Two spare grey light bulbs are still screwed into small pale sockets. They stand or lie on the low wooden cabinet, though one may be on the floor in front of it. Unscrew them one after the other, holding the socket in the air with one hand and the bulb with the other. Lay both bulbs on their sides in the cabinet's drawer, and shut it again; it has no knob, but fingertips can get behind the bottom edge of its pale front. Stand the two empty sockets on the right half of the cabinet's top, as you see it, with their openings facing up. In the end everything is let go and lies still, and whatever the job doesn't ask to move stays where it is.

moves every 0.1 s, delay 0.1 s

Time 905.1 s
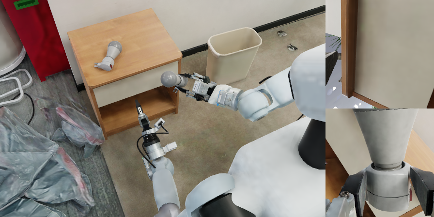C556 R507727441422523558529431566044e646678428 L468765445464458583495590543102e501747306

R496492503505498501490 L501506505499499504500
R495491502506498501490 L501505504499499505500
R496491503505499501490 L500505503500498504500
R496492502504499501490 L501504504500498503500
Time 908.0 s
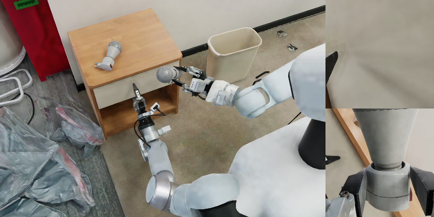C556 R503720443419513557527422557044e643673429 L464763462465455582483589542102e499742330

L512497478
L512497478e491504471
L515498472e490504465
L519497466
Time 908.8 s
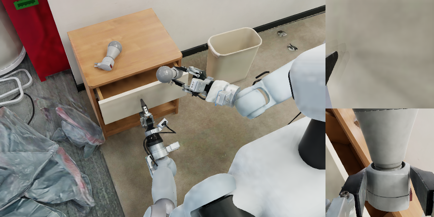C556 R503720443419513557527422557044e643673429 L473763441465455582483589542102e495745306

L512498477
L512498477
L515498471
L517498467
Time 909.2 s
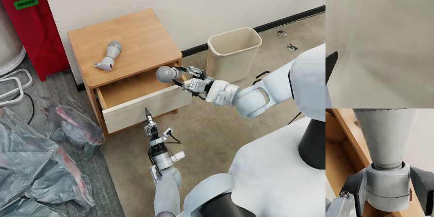C556 R503720443419513557527422557044e643673429 L477763432465455582483589542102e495745297

L516498468
L516498469
L512498477e510499476
L508498486e512501483
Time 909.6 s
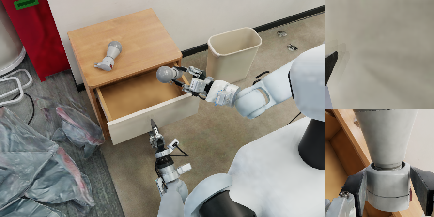C556 R503720443419513557527422557044e643673429 L483763419466454582482589542102e496745286

L506510486
L508521483
L512520475
L513513469
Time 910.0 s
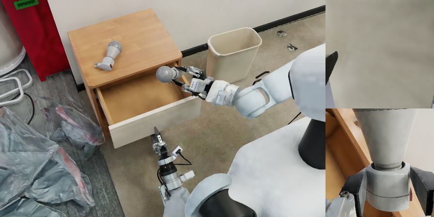C556 R503720443419513557527422557044e643673429 L486767412466453582482588543102e501745280

L515507466e516496472
L515501470495503504479e505489463
L512495473490504507479
L507487480488506509485
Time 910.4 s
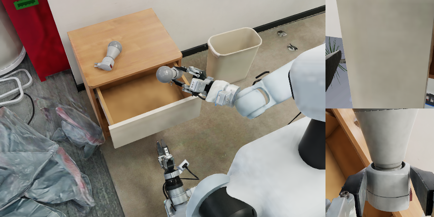C556 R503720443419513557527422557044e643673429 L492769401470457585480590539090e501742270

L510480487488508509500
L509475493487509509500e468465465
L509472497487509509500e469462469
L504468501488508508500
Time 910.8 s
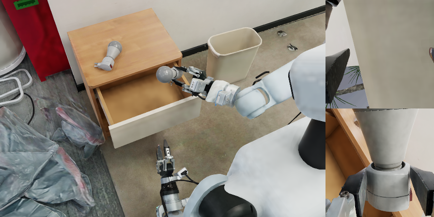C556 R503720443419513557527422557044e643673429 L495762396488474596468592521081e484725256

L503466505487509508500
L504464508487510508500
L504462509488511509500e464451493
L505461511488512508500e467450498
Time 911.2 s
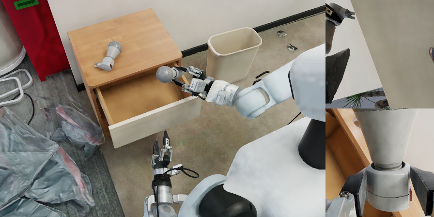C556 R503720443419513557527422557044e643673429 L495751399504494600457590507081e466704252

L501461512488511508500
L502460514489511509500
L503462514489512509500
L503462515489512509500
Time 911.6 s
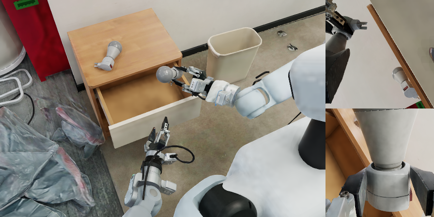C556 R503720443419513557527422557044e643673429 L494737403519515597447585497081e452678258

L501461516489513510500
L501462516489514509500
L500463517489514510500
L498462517490513510500e506439523
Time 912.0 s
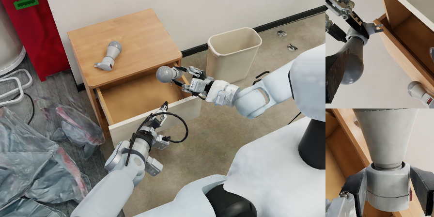C556 R503720443419513557527422557044e643673429 L494725409532532589438578494081e444649271

L494462518490513510500e509448521
L493463519490513510500
L491462521491513510500
L492464520490514510500
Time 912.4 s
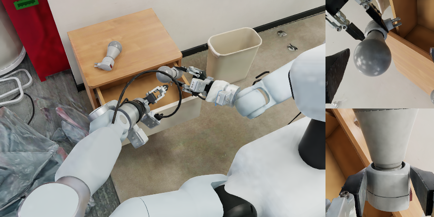C556 R503720443419513557527422557044e643673429 L493708415544553573426567496081e449625282

L491465520490513510500
L493478514495507506500
L495492507
L499503499
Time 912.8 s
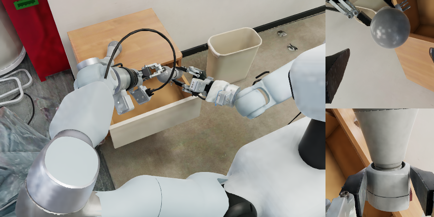C556 R503720443419513557527422557044e643673429 L490699421547562563420560500081e453613292

L501502499
L501502499
L501502499
hold
hold
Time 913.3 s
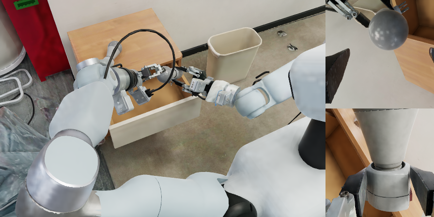C556 R503720443419513557527422557044e643673429 L490700421547563562420560500081e453613293

hold
L507511508500502499500
L512519515499503498500
L512521515498502498500
L506512511
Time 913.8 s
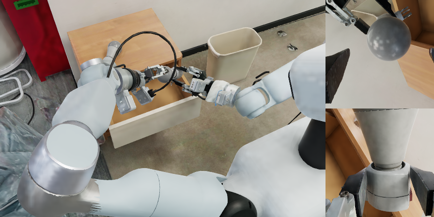C556 R503720443419513557527422557044e643673429 L494705424550562560421562501081e452614299

L506509509
L507508510
L507508508
L504507507
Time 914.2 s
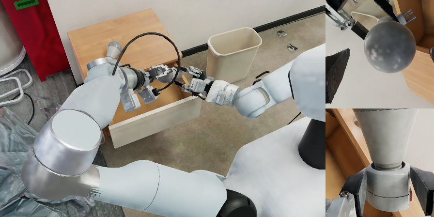C556 R503720443419513557527422557044e643673429 L497709428551562560422562501081e452614306

L503506506
L503505506
L503504506
L503504506
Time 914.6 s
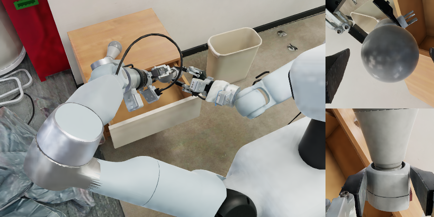C556 R503720443419513557527422557044e643673429 L499711430551562560422562501081e452614309

L503505505
L501503503500500500460
L499501502500500500460
L499499502501500501460
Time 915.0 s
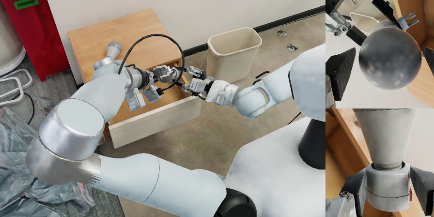C556 R503720443419513557527422557044e643673429 L500712431551562560422562501058e452615311

L500499501501500501460
L500499501500500500460
L500500500500500500460
L500500500
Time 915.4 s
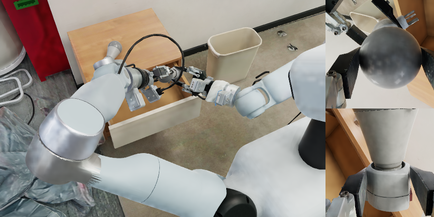C556 R503720443419513557527422557044e643673429 L500712431551562560422562502058e453615311

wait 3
L499499500488485486490
L499499500476470472490
L499499499472468468490
L498500499472467468490
L497500499471466468490
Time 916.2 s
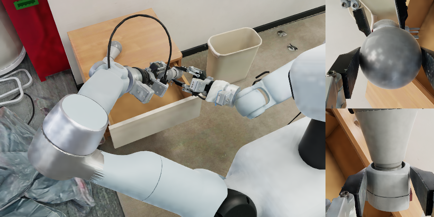C556 R503720443419513557527422557044e643673429 L500711431551562559468578446058e454612313

L497500498470465467490e502497500
L497501498469464465490e497503497
L498500498469463464490
L498501498469463464490
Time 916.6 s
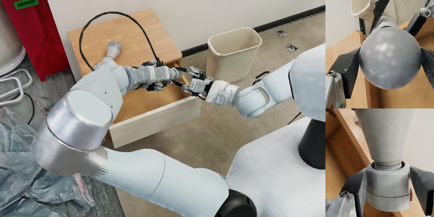C556 R503721443419513557527422557044e643673429 L500710432552562559536546419058e455611313

L499501498470464465490
R499497500 L499501498472467467490
R500498501 L499501498472467468490e489514492
R500498501 L493493490484482482490e491510480
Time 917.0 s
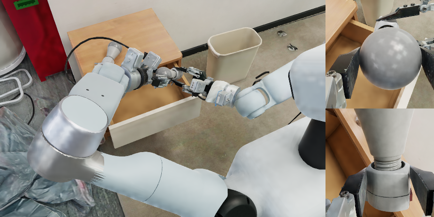C556 R503721443419513557527423557044e643673429 L499710432552562559582481447058e453613309

R500499501 L487484482497497496490
R501501504 L490489487
R505506509 L496497496
R502504502
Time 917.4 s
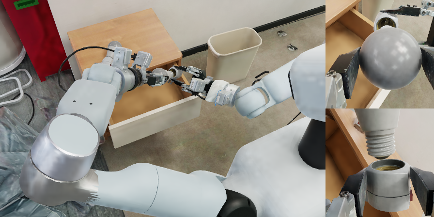C556 R503719443419512557528422557044e642673429 L495706427553562558583477450058e452615303

R501503500
R500502500
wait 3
R502503502 L496495495
R504505504 L493491491
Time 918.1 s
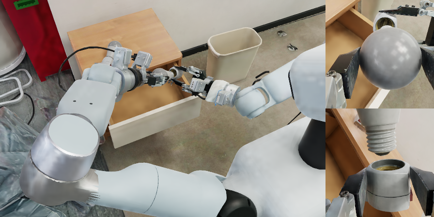C556 R503720443419513557527422557044e643673429 L495706427553562558583477449058e452615303

R500499516496499504490 L492497497502501501490
R494492526491498508490 L494505504503503501490
R492486536490499508490 L495512509503503501490
R490484537490499508490 L495514512503503501490
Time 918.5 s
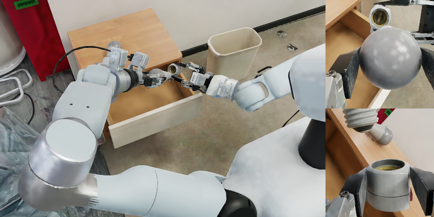C556 R502720449417513554530430565044e646672429 L492706427554561558582479446058e451616302

R491485534491499508490 L497513512503503501490
R491487534491499507490e505505498 L497515513503502501490
R489488536491499507490e502507499 L498516514504503501490
R489488538491499507490 L498518515504503501490
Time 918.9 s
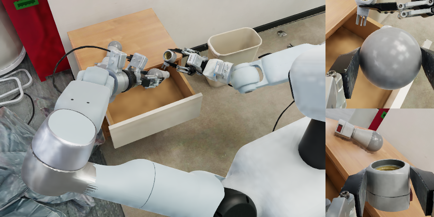C556 R497715464414512549536446576044e647672428 L491712432556558559579484441058e449619310

R493492525494499504490 L498512510
R492492525494499505490 L499513510502502501490
R488492528491498506490 L499517515503503501490
R488491537491499506490 L499522516503503501490
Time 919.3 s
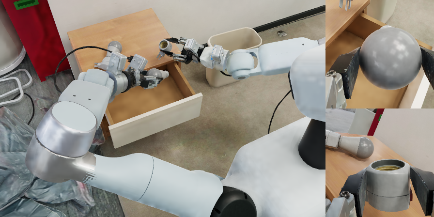C556 R493713475411512545537459583044e646674428 L491718437557557559577487438058e448623317

R492493527494500504490e493510501 L498515511e496514513
R491496526494500504490e491513501 L498516511502502501490e496515513
R487499529490498506490 L498520516504502501490
R487496537489498507490 L499526517504503501490
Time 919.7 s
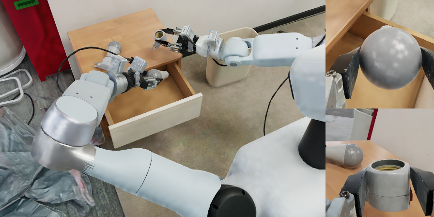C556 R488712485409511541536472589044e641677429 L491725443558555560575491435058e448628324

R495496527495500504490 L499517511
R494500526494500504490 L499519511502501501490
R487504527490498506490 L500526516504502501490
R488503532491499505490 L500530514503503501490
